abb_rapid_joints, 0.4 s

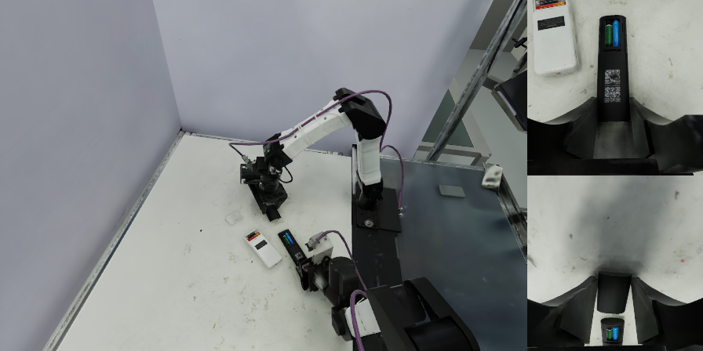R joints 16 107 69 -49 15 69, 323 -223 22, 14 -23 -96, -80 -60 2, 40. L joints -66 103 24 55 -12 -6, 186 -38 19, 55 -74 -40, -80 -60 1, 40. Camera 234 381 826, 12 -67 -73, -98 -19 1
T_ROB_R: MoveAbsJ [15.7,106.8,69.3,-48.6,15.4,68.6], vmax, fine, tool0;
T_ROB_R: g_MoveTo 40.1;
T_ROB_L: MoveAbsJ [-66.4,102.7,23.8,54.8,-11.9,-6.2], vmax, fine, tool0;
T_ROB_L: g_MoveTo 40.3;

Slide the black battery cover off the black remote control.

T_ROB_R: MoveAbsJ [15.7,107.2,69.2,-48.4,15.3,68.6], vmax, fine, tool0;
T_ROB_R: g_MoveTo 57.9;
T_ROB_L: MoveAbsJ [-66.4,102.6,22.4,50.3,-11.4,-6.1], vmax, fine, tool0;
T_ROB_L: g_MoveTo 19.9;
